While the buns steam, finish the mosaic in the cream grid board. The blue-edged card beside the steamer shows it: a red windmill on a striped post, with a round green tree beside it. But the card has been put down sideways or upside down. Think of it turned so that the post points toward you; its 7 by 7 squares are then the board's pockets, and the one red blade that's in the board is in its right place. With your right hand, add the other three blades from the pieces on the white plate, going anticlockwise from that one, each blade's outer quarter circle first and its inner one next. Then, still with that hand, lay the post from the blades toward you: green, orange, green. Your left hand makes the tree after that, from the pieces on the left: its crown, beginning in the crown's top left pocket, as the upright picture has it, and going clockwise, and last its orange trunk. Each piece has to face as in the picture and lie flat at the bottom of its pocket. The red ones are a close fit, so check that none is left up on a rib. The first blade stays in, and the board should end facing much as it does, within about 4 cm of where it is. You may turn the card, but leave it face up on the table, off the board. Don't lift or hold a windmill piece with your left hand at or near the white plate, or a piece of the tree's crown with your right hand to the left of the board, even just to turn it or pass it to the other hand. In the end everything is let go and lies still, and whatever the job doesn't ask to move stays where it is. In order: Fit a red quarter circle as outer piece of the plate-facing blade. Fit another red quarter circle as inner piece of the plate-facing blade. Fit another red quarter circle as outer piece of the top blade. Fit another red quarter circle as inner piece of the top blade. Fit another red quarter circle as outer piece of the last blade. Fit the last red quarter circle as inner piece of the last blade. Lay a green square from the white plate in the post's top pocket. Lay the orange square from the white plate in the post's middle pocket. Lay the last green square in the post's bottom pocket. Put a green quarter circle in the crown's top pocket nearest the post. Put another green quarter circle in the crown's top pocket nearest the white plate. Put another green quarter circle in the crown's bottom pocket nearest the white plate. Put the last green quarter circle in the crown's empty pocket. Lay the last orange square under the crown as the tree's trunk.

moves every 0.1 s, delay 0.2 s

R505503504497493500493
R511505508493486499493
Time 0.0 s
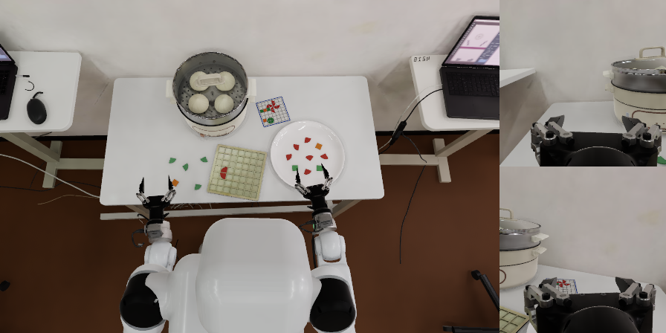C573 R555797345484517597598487518090e572768184 L415801335487519597599509512091e424765176

R524510516490477495488
R528513521487471494492
R535517525486469490488
R535517527487468488492
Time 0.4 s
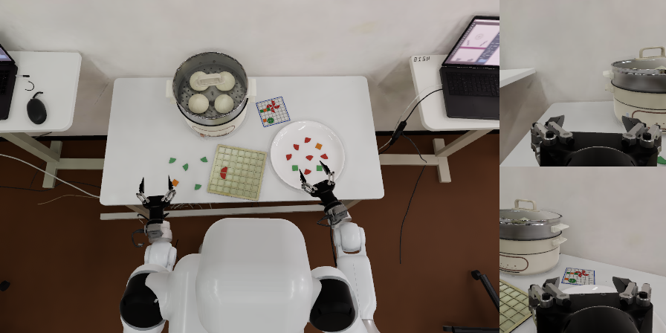C573 R557802347460529587590492543081e588766193 L415801335487519597599509512091e424765176

R534520527486469485488
R533520527487470483492
R530519527489471480488
R528518528491472479491
